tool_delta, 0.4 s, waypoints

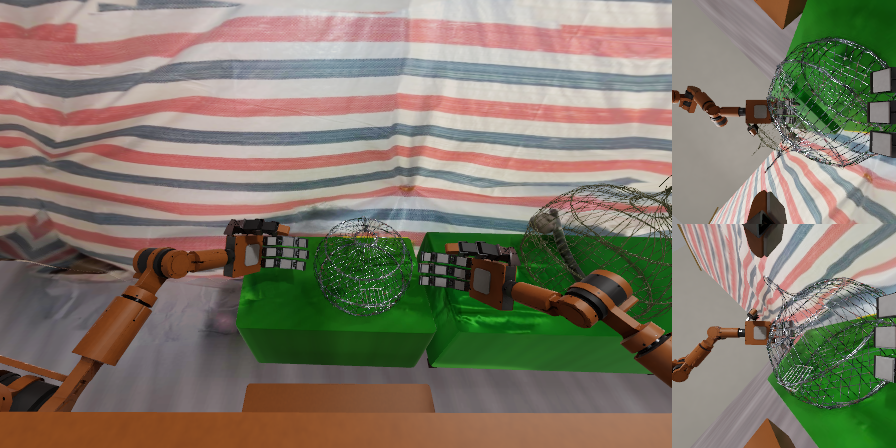R 297 623 454, -93 -35 0, 35 -93 10, 114, tips -128 -32 146, -226 -161 107, -203 -193 104, -174 -219 94. L -141 620 515, 90 -35 -27, 33 94 -11, 114, tips -132 41 142, -207 170 108, -182 200 107, -153 225 96. Base. Camera 833, 0 73 69, 100 1 0

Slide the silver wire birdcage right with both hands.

R531559502500500499499t500500500i500500500m500500500r500500500 L527441502500500501499t500500500i500500500m500500500r500501500 B500500500
